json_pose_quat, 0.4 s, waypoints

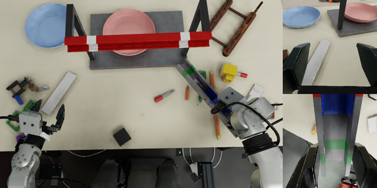R 271 -301 84, 1 2 -100, 61 -79 -1, 38. L 298 242 141, 95 -18 -26, -18 -98 0, 63. Camera 136 -21 830, 28 1 -96, 2 -100 0
{"right": {"position": [0.271, -0.301, 0.084], "rotation": [0.006, -0.947, -0.321, -0.007], "gripper": 0.038}, "left": {"position": [0.298, 0.242, 0.141], "rotation": [0.057, 0.792, -0.071, 0.604], "gripper": 0.063}}

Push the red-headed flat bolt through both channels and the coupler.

{"right": {"rotation": [0.007, -0.947, -0.321, -0.007], "gripper": 0.000}, "left": {"position": [0.317, 0.103, 0.095], "rotation": [0.144, 0.802, -0.258, 0.519], "gripper": 0.054}}
